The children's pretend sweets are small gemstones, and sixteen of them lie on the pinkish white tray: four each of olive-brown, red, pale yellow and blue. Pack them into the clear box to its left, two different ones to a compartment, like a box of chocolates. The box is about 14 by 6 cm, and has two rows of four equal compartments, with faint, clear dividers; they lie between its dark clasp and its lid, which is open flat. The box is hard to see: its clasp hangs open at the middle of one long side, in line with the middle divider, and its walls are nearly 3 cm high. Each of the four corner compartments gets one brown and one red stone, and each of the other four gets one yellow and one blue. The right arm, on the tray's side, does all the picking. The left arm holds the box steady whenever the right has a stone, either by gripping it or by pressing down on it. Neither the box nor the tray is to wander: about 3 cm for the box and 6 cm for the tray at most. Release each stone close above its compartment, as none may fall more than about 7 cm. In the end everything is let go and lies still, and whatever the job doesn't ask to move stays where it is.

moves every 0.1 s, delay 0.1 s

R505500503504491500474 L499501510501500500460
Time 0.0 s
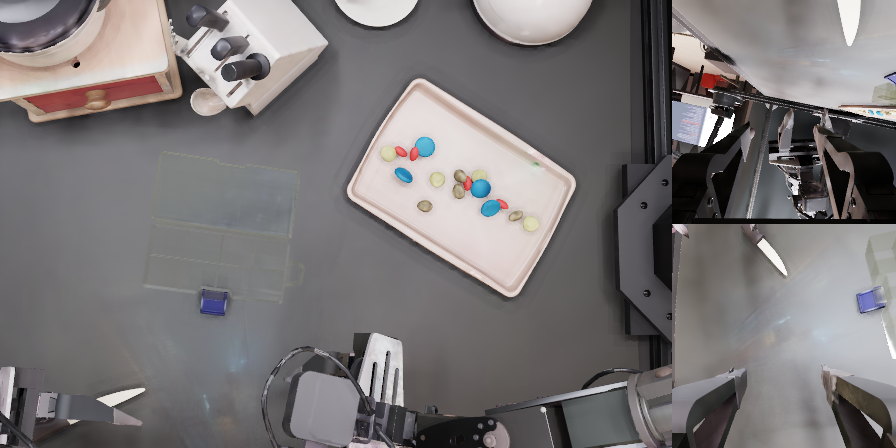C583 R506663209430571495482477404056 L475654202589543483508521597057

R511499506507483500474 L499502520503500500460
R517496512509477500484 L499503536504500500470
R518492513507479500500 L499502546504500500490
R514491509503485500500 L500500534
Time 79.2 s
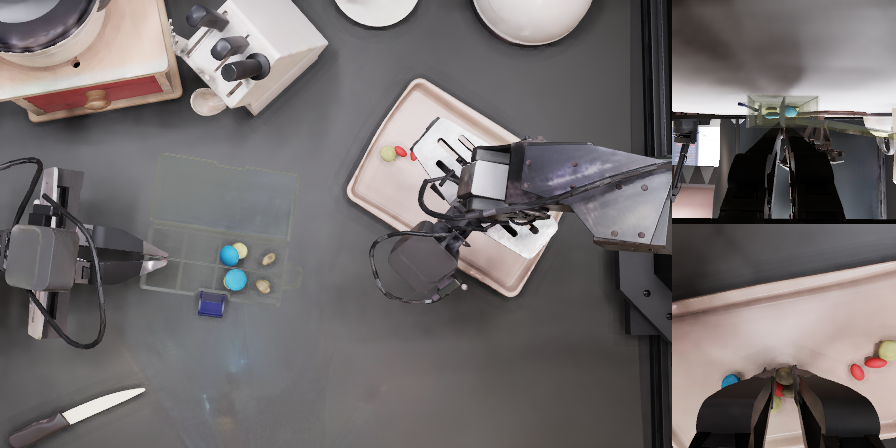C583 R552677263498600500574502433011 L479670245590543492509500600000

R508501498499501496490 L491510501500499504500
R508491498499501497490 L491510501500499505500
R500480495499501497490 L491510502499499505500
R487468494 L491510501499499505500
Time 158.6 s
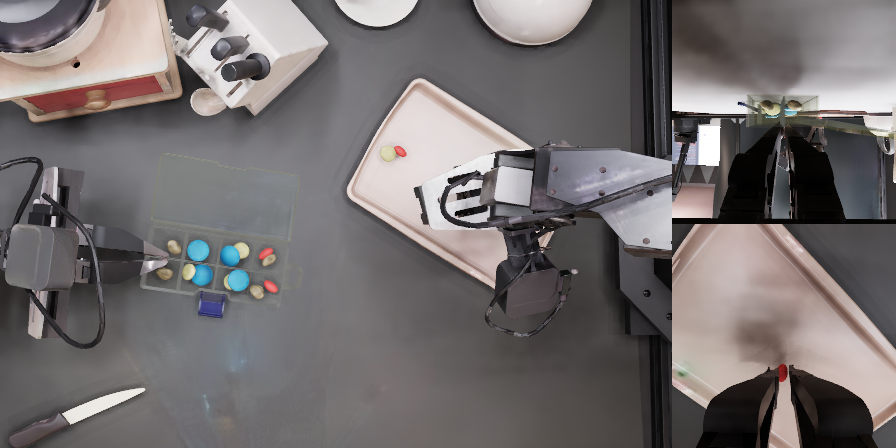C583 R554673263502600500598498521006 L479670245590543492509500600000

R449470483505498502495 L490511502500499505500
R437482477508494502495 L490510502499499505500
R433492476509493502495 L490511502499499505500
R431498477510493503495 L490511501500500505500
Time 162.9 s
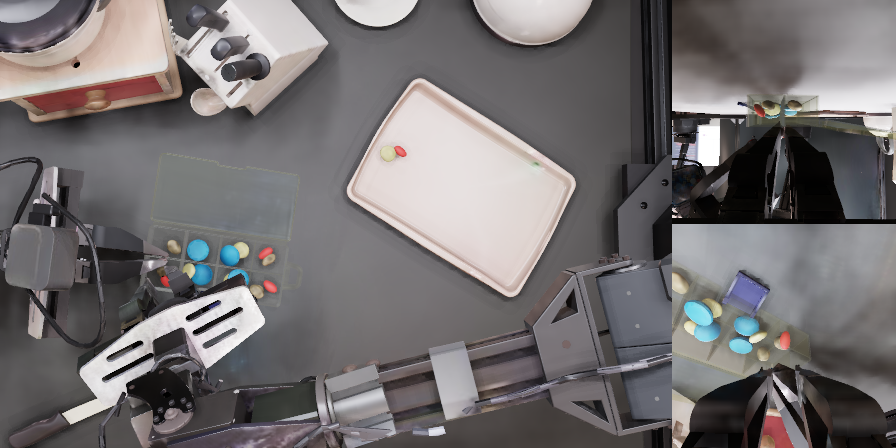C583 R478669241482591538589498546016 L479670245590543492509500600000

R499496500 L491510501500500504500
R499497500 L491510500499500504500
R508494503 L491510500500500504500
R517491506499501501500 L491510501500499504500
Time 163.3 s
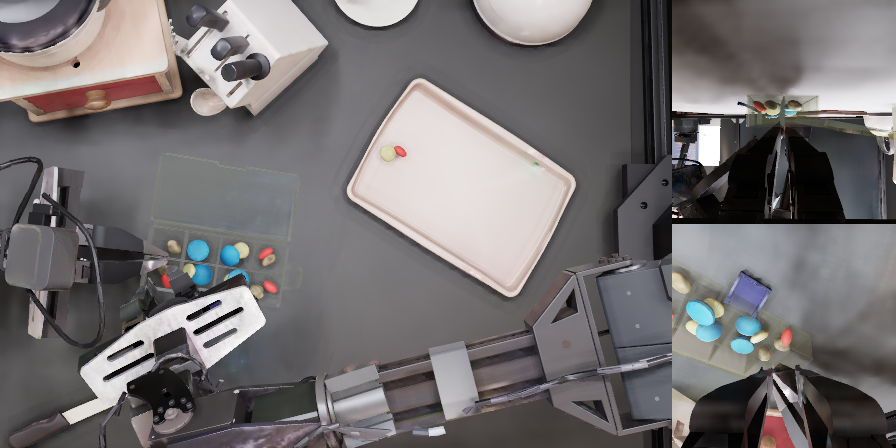C583 R478669241483591538589498546016 L479670245590543492509500600000

R531487511496503500500 L490510501500499505500
R541486515493504499500 L490510501499499505500
R551492518491506498500 L490511501499499505500
R558498525490508497500 L491510502499499505500
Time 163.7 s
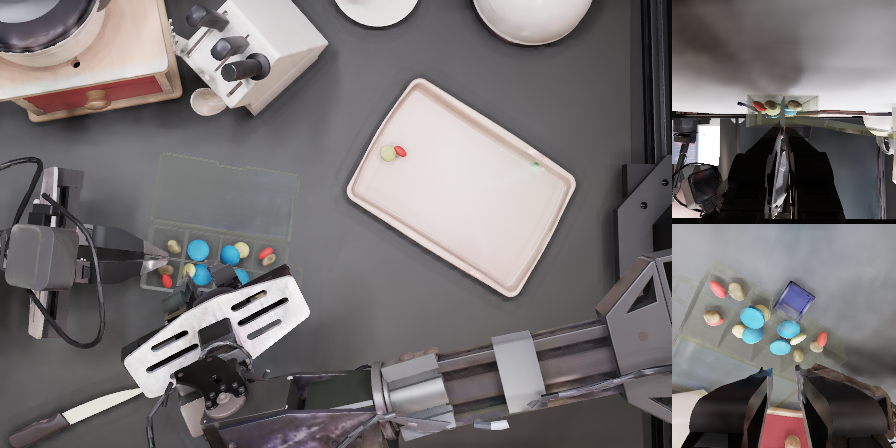C583 R489665243484593534589499545016 L479670245590543492509500600000

R561503526489509496500 L490511502500500505500
R562506526488509496500 L490510502500499505500
R563508524488509496500 L490511501500499505500
R563510523488509495500 L490511500499500505500
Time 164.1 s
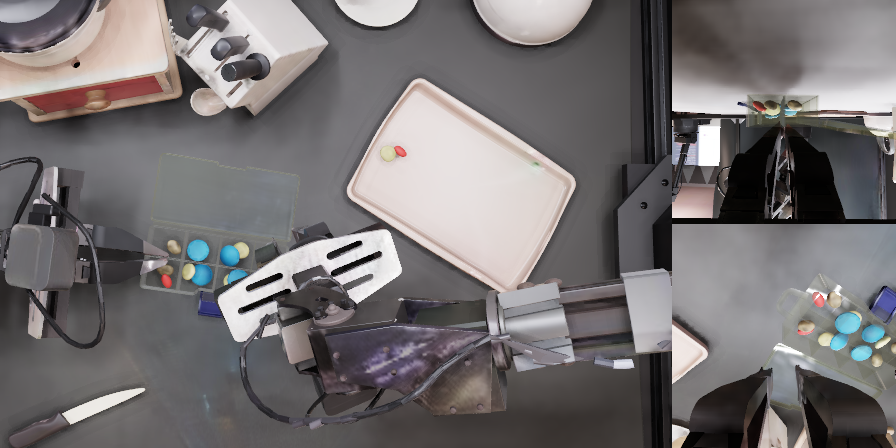C583 R510665250490597523593501537016 L479670245590543492509500600000

R557513520488508495500 L491510501499500504500
R552515518488508495500 L491510501500499504500
R540515513489508495500 L491510501500499504500
R532514510490508495500 L491510501499499504500
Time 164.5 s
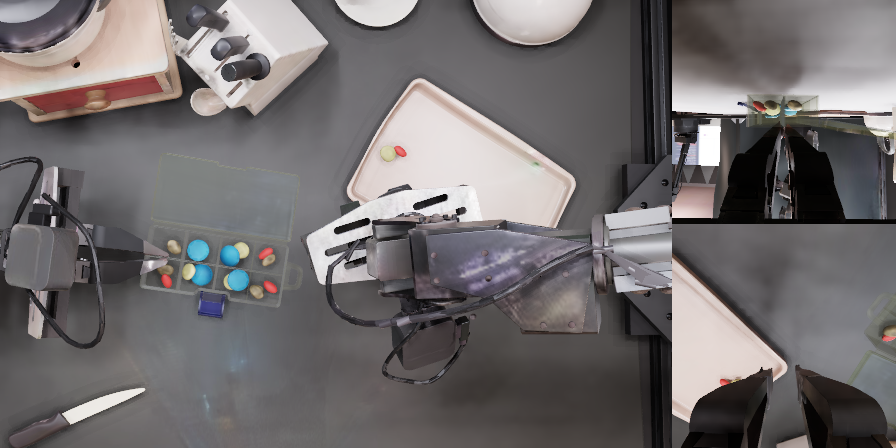C583 R528667257496599510596501529016 L479670245590543492509500600000

R523511507492507495500 L490510501499500505500
R518510505493506496500 L490510502499499505500
R512508503496504497500 L491511501500500505500
R508507502498502498500 L490511501500499505500
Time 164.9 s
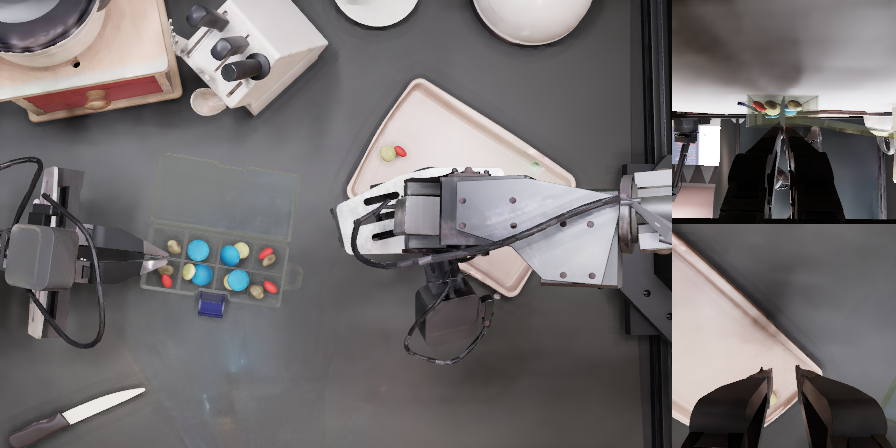C583 R535669259499600502597501523016 L479670245590543492509500600000

R505506501 L490511501499499505500
R505506501 L490510502499499505500
R504506501 L490511501500499505500
R504505502 L490511501500499505500
R505506501499502498500 L490511501499499505500
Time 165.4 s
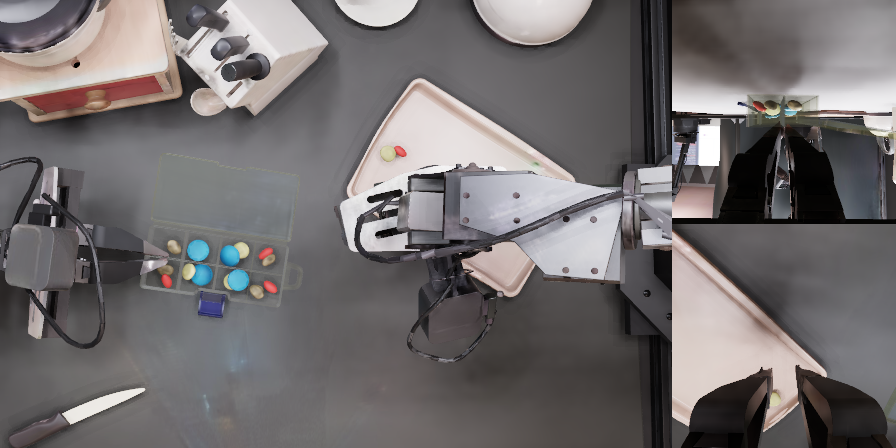C583 R535670259499600501597501523016 L479670245590543492509500600000

R505505501499502498500 L490510502499499505500
R504505502 L491510501499500504500
R505506501499502498500 L491511501500500505500
R504506501 L490511501500500505500
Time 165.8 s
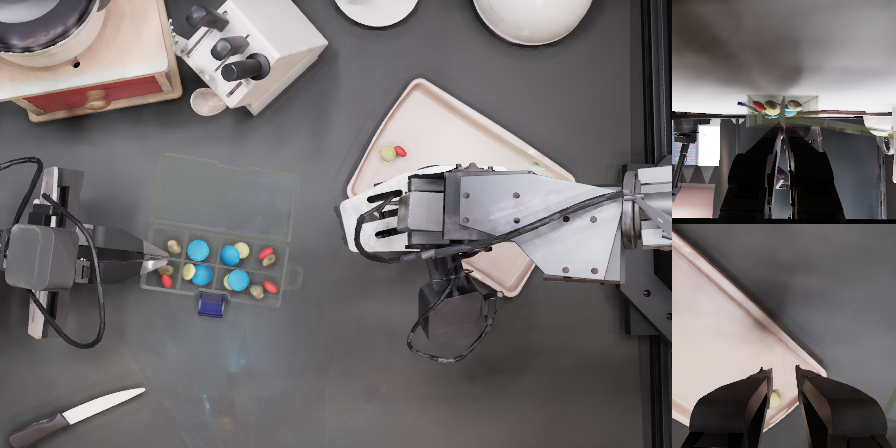C583 R535670259499600501597501523016 L479670245590543492509500600000

R505506502 L490511501499499505500
R505506501 L490511501499499505500
R504506502 L490511501499499505500
R504507509499502498505 L490511502500499505500
R504508517499502497505 L490511502500499505500
R503510527498502497500 L490510501499499505500
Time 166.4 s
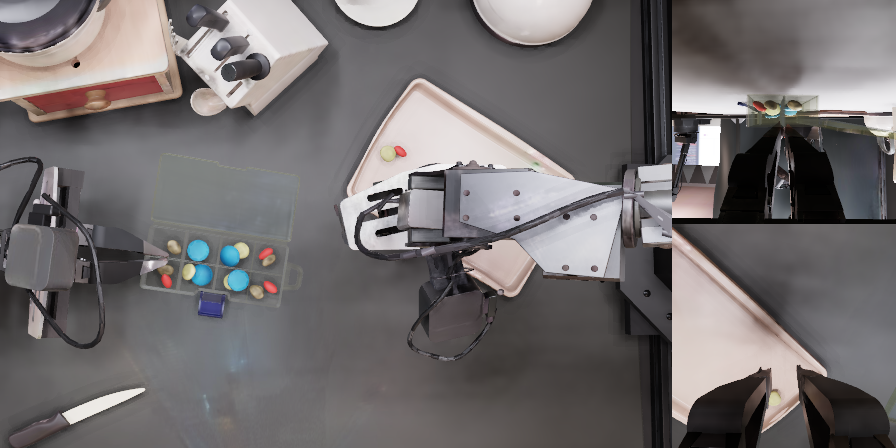C583 R535670260499600501597501523019 L479670245590543492509500600000

R502513533498503497500 L490511501499499505500
R502519532498503497500 L490511501499499505500
R502524527499503497500 L490511502500499505500
R502525516499503497500 L490511501499499505500
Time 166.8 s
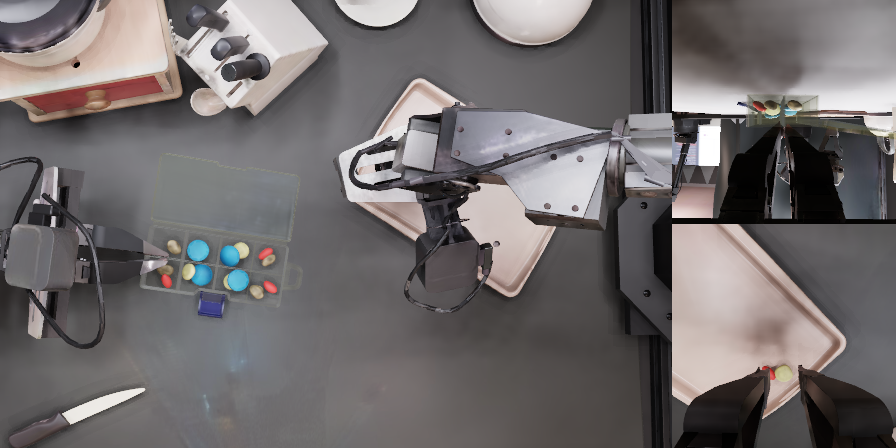C583 R536672270500600500598500522020 L479670245590543492509500600000

R502523507499502497500 L490511501499499505500
R502520503 L491510501500500504500
R502517502 L491510501500499505500
R504516501 L491509502499499504500
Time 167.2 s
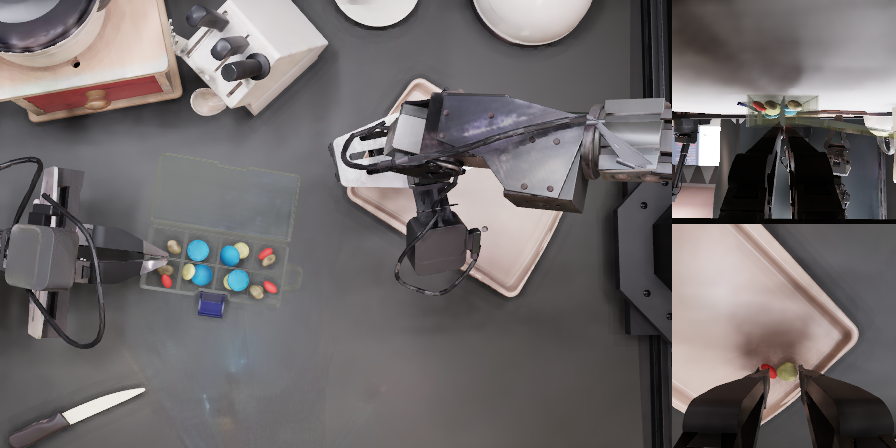C583 R535676272501600500598499521021 L479670245590543492509500600000

R504515501 L490511502499499505500
R505516501499501497500 L491511502499499505500
R505515501499501497500 L491511501500500505500
R507515500498501496500 L490511501500499505500
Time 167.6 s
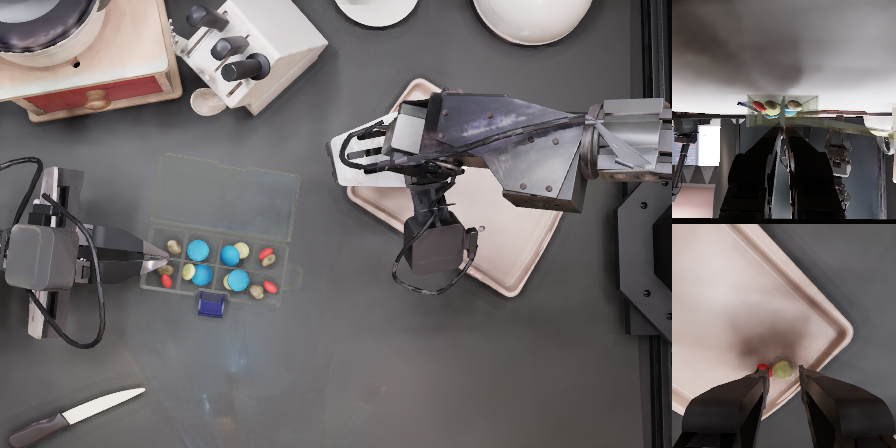C583 R534676272499600500598501521021 L479670245590543492509500600000

R509515500498501495500 L490511501500499505500
R509515500498501496500 L491511501499499505500
R508514500499501496500 L490511501499500505500
R509514500498501496500 L490511502499500505500
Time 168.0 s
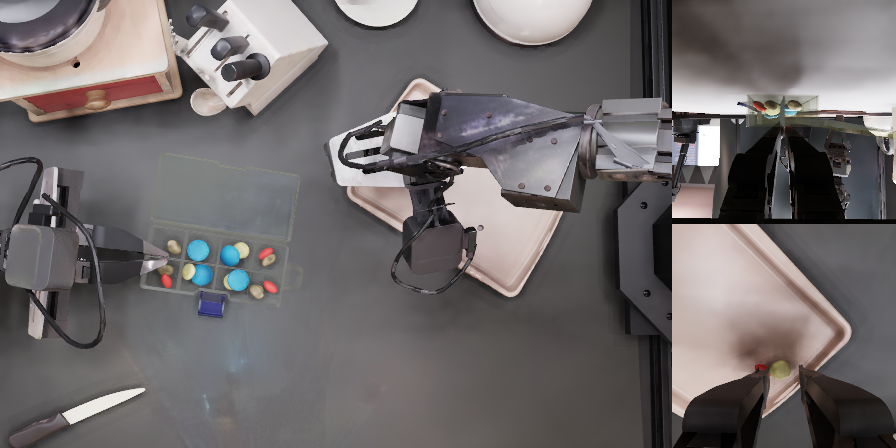C583 R534676272499600500598501521021 L479670245590543492509500600000

R509515500498502496500 L491510501500500504500
R509515500498502496500 L491511501500499505500
R509514501499502496500 L491510501499499505500
R509515501499502496500 L490510501500499505500
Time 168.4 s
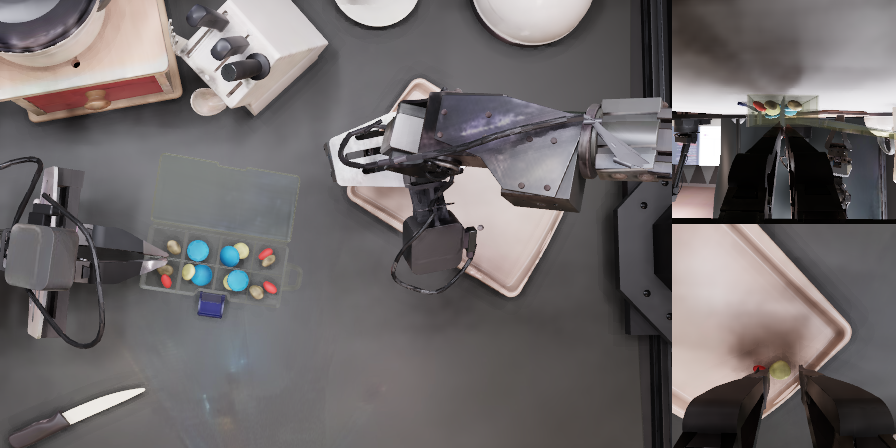C583 R534677272499600500598501521021 L479670245590543492509500600000

R509510500498502496500 L490511502500499505500
R510505500499502496500 L491511501499499504500
R511509499499502496500 L491510501499499504500
R510512500499501496500 L491510501499499504500
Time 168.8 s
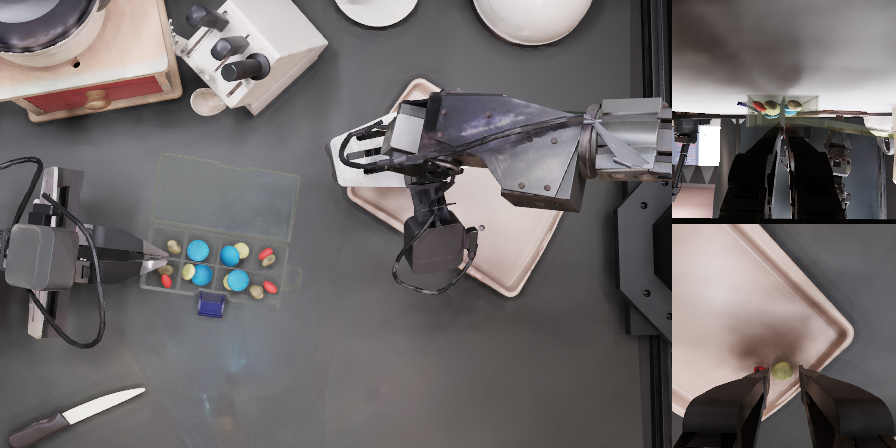C583 R534677272500600500598500521021 L479670245590543492509500600000

R508514500499501497500 L490510501500499505500
R508515500499502497500 L490510501500499505500
R507515500499501497500 L490511501500499505500
R506514500499501497500 L490511502499500505500
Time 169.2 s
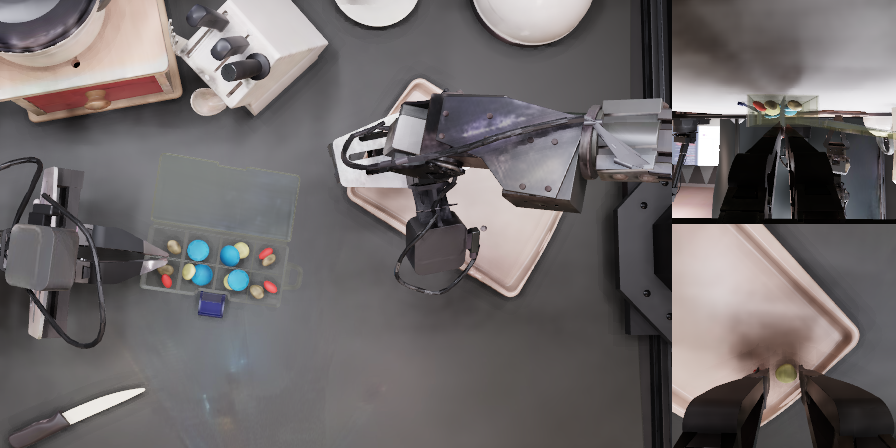C583 R535677272500600500598500521021 L479670245590543492509500600000

R507514500499502497500 L490511501500500505500
R507514500499501497500 L490511501500500505500
R507514500499501497500 L491510502499499504500
R507514500498502497500 L491510501499499504500
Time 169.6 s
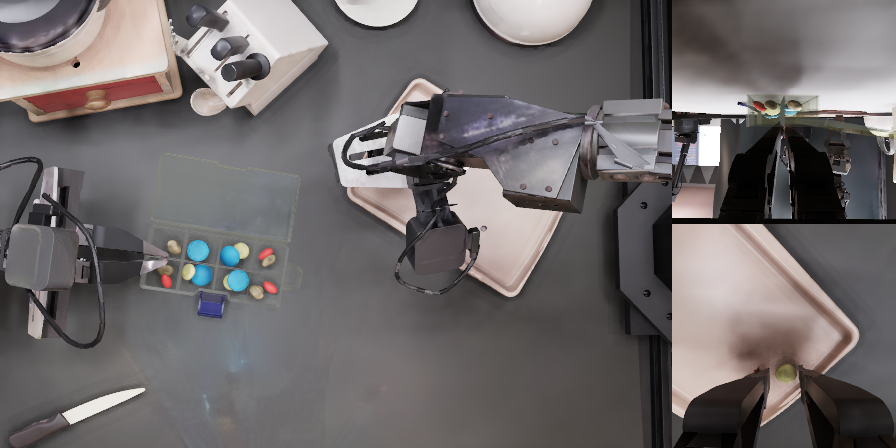C583 R535677272500600500598500521021 L479670245590543492509500600000

R507514500499502497500 L490511501500499505500
R508514500499501496500 L490510501500499505500
R507513500499501497500 L490511501500499505500
R507514500499501497500 L490511501499500505500
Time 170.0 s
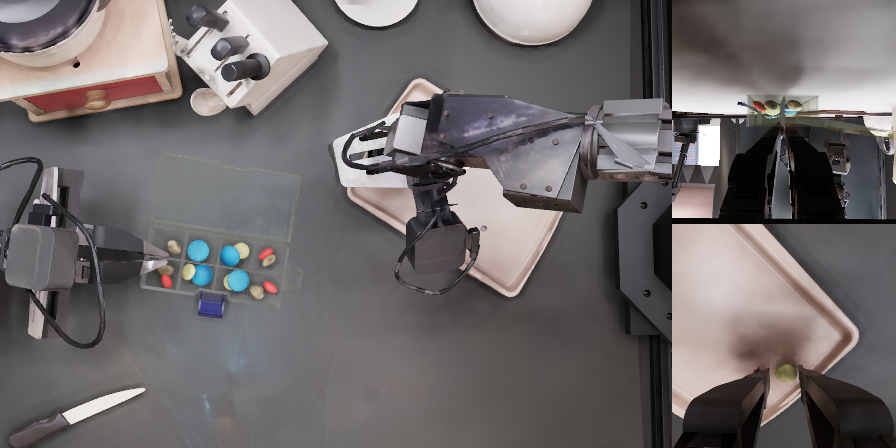C583 R535677272500600500598500521021 L479670245590543492509500600000

R507513500499501497500 L490511501500500505500
R507514500499502496500 L490511501500500505500
R507514500499501497500 L491510501499499504500
R507514500499501496500 L490511501499499505500
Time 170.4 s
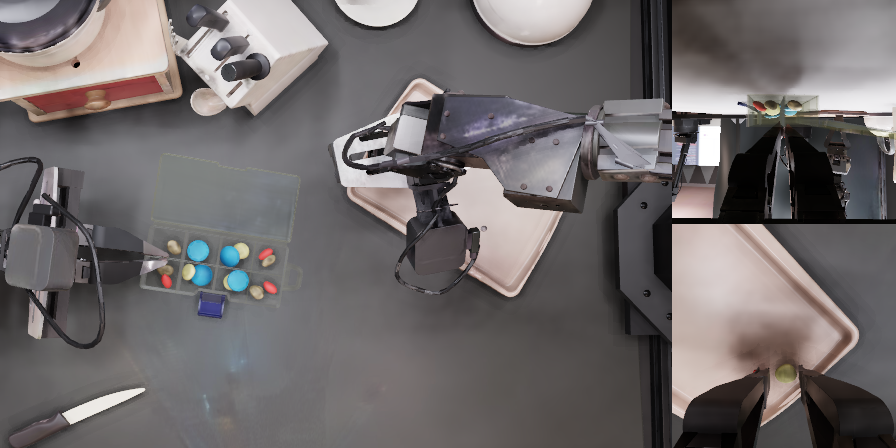C583 R535677272499600500598501521021 L479670245590543492509500600000

R507514500499501496500 L491510501499499504500
R508514499498501496500 L491510501500499504500
R508514500498501496500 L490510502500499505500
R508514500499501496500 L490510501500499505500
R507514500499502496480 L490511501500500505500
R508514500499502496480 L490511502499499505500
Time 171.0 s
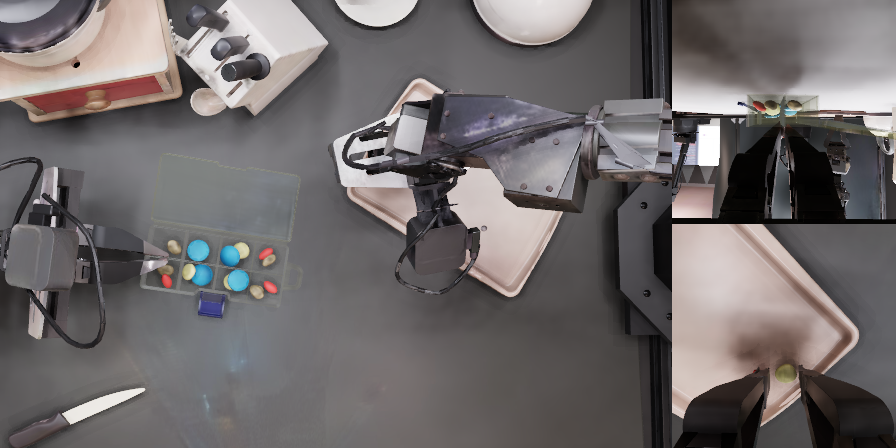C583 R534677272499600500598501521017 L479670245590543492509500600000

R510514500498502496488 L490510502499499505500
R510514500498502496488 L491510501500500505500
R510513501499502496488 L490511501500500505500
R510504501499501495490 L491510501499499504500
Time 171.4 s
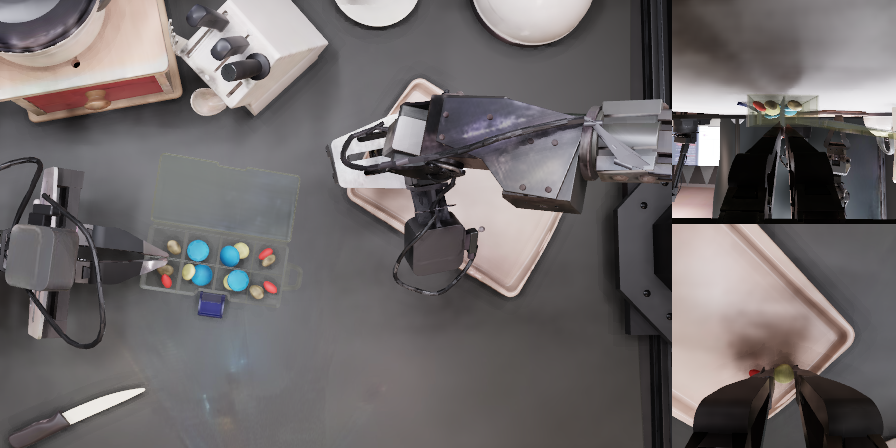C583 R534677272498600500598502521013 L479670245590543492509500600000

R510495500498501495490 L490511501499499505500
R503482497500501496490 L491510501499499504500
R491468495501501499490 L491510501500500504500
R469469483505497502490 L491510502500499504500
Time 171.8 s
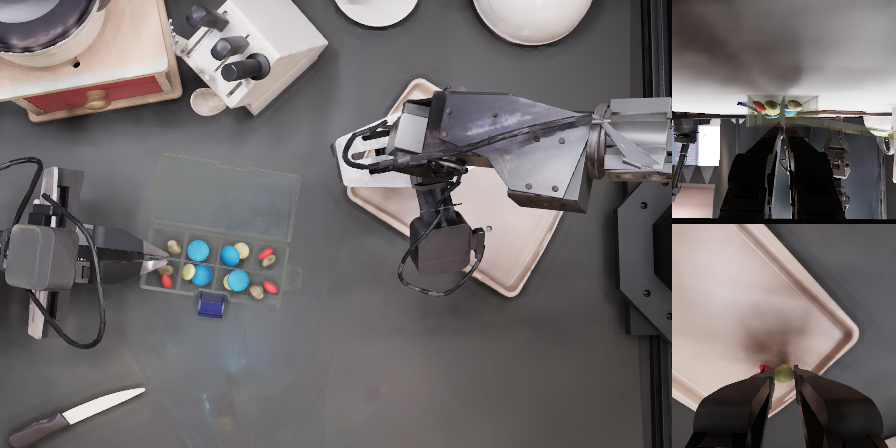C583 R535673272502600500598498521013 L479670245590543492509500600000

R453475472508495503490 L490510502499499505500
R439487464511492503490 L490510501499499505500
R437498463512491502490 L491511502500499505500
R436502464514491503490 L490511501500500505500
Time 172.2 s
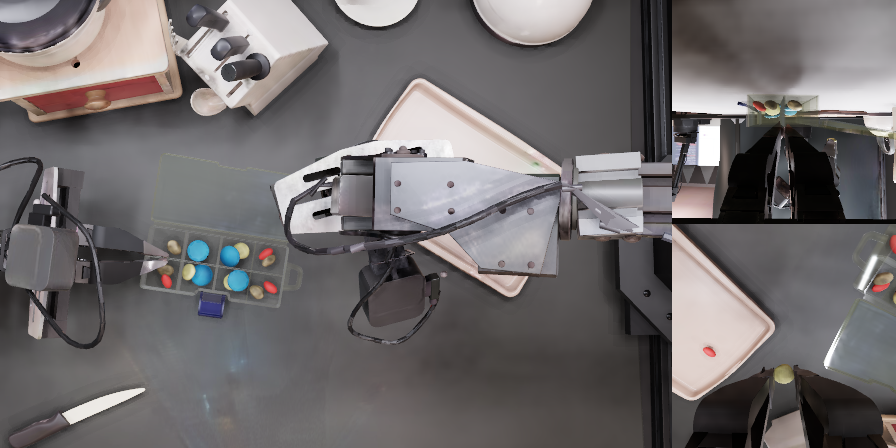C583 R518663263496599511596501527013 L479670245590543492509500600000

R435503465514491504490 L490511501499499505500
R443507469514491504490 L491511501499499505500
R451510474514491504490 L490511501499499505500
R466514483512493504490 L490511502500499505500
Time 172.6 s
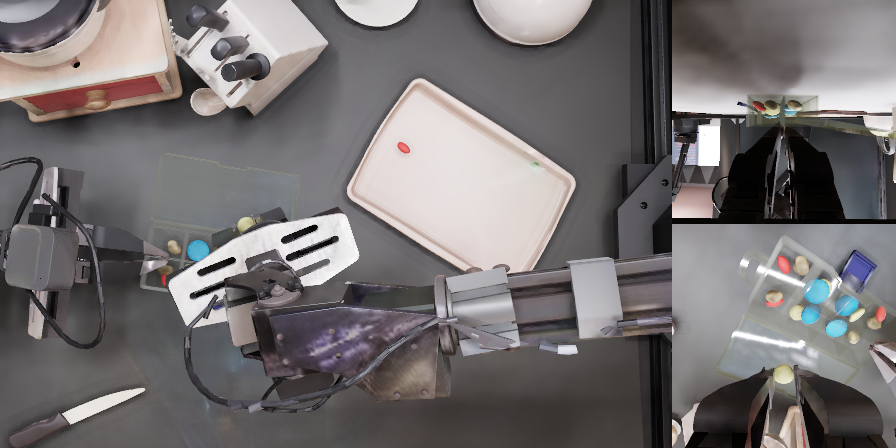C583 R496663251488596527592501539013 L479670245590543492509500600000

R476516489511493504490 L490511502500499505500
R484516495508496502490 L490511502499499505500
R488514496504498501490 L490511501500499505500
R493509498 L490511502499499505500
